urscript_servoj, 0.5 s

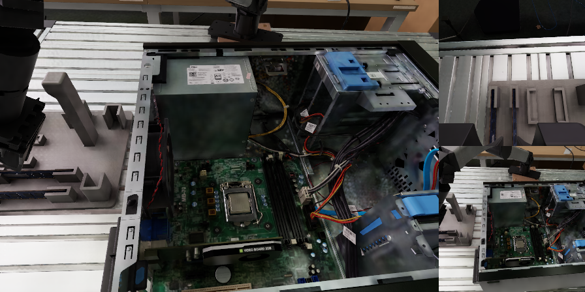R joints -16 152 147 -58 24 49, 551 -202 66, 28 -51 -81, -93 -36 -10, 17. Camera 669 120 388, -59 -15 -79, -31 95 5
servoj([-0.2858, 2.6443, 2.5643, -1.0171, 0.4176, 0.8469])
rq_move(196)

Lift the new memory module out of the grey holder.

servoj([-0.2921, 2.6488, 2.5695, -1.0317, 0.4191, 0.8429])
rq_move(198)
